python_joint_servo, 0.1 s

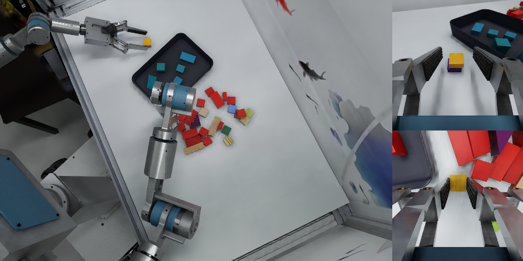R joints 154 -106 -119 -46 20 109 42, 458 -48 31, -1 0 -100, -15 -99 0, 28. L joints -90 -78 103 -102 -42 46 34, 609 242 46, 66 -57 -50, -65 -76 1, 55. Camera 379 -265 1096, 11 12 -99, 70 -71 0
right.servo_j([2.682, -1.853, -2.069, -0.802, 0.345, 1.894, 0.731])
right.gripper.move(0.028)
left.servo_j([-1.574, -1.368, 1.802, -1.789, -0.731, 0.808, 0.595])
left.gripper.move(0.055)

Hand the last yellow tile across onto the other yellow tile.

right.servo_j([2.692, -1.851, -2.057, -0.830, 0.348, 1.926, 0.738])
right.gripper.move(0.000)
left.servo_j([-1.577, -1.370, 1.800, -1.826, -0.701, 0.838, 0.558])
left.gripper.move(0.057)
